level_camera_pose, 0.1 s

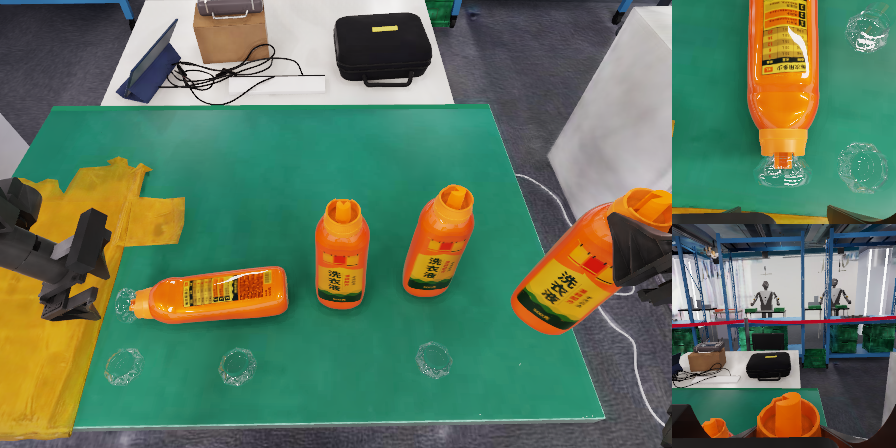R 321 341 246, -7 -12 99, 100 2 8, 49. L -401 631 297, 49 87 5, 13 -1 -99, 74. Camera 715, 1 81 58, 100 -1 0
R580585312493488599600502508049 L400658324549587505513499401074

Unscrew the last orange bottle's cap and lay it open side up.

R580585312493489599600502508007 L402662325549587506514499401074
